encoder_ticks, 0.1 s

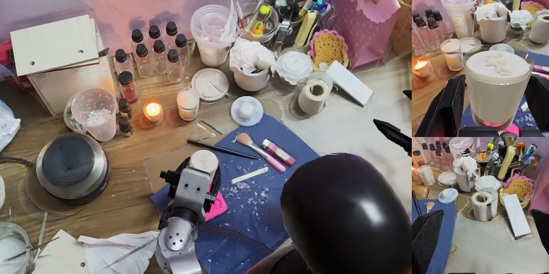R joints 5 -25 -57 -33 19 52 69, 230 -274 178, 88 38 -29, 39 -92 -5, 82. L joints 4 16 -1 -47 -1 45 -35, 267 72 124, 77 -56 -30, -61 -79 -6, 49. Camera -43 183 987, 38 -14 -91, -35 -94 0
2109,1758,1398,1675,2261,2636,2828,82,2096,2227,2042,1508,2040,2556,1653,49

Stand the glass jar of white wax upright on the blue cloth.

2109,1758,1398,1675,2261,2636,2828,82,2139,2231,2032,1507,2047,2496,1651,7
